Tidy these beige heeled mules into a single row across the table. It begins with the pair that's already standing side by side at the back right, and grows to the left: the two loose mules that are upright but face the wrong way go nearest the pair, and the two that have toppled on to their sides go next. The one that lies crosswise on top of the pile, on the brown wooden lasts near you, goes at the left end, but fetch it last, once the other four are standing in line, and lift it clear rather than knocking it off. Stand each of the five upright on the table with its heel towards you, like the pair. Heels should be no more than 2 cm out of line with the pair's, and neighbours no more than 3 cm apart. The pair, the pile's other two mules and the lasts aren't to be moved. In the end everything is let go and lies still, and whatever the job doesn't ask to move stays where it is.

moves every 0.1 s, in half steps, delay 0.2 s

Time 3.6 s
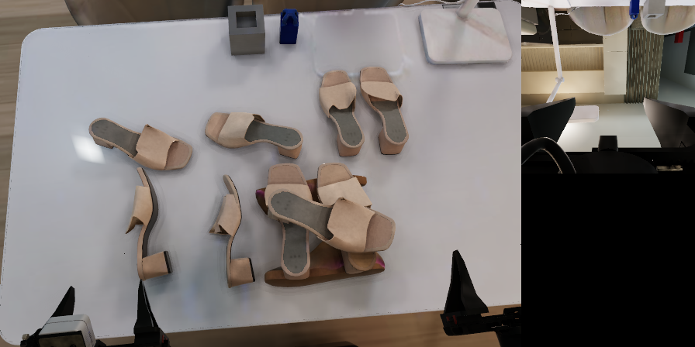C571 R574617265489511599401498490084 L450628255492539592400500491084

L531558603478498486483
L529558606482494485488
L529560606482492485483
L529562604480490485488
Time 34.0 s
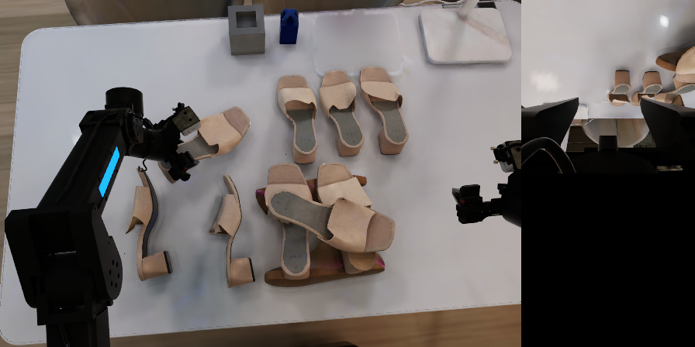C571 R595652294494585552401499490075 L462687324546587519442513580053

L505488505
L504492503
L504496503
hold
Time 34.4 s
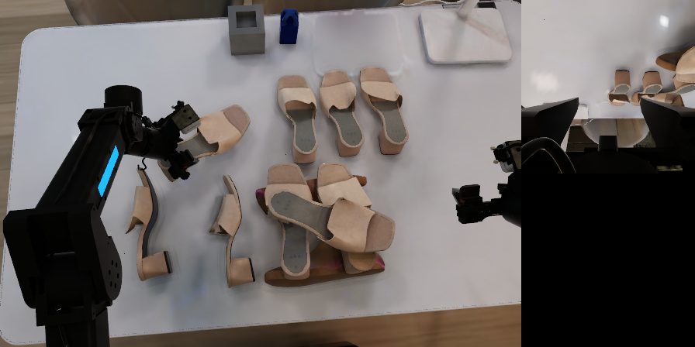C571 R595652294494585552401499490075 L462685325546587520442513580053

hold
hold
hold
L517502519498484502490
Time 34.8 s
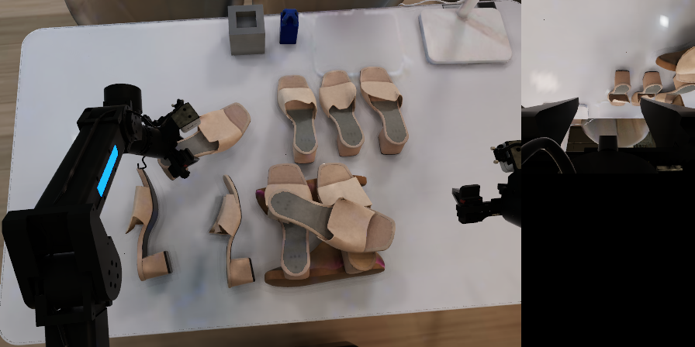C571 R595652294494585552401499490075 L462684325547586520442512581053

L532504540495468503490
L559510561495446505490
L576518566491430505490
L585518559493418503490
L585516547496414501490
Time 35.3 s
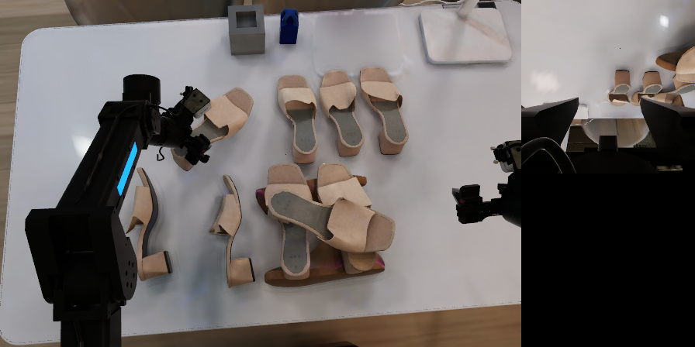C571 R595652294494585552401499490075 L470684333540587528426513566053

L586514529502414498490
L587514515507416497490
L568516507509432497490
L546510514512450498490
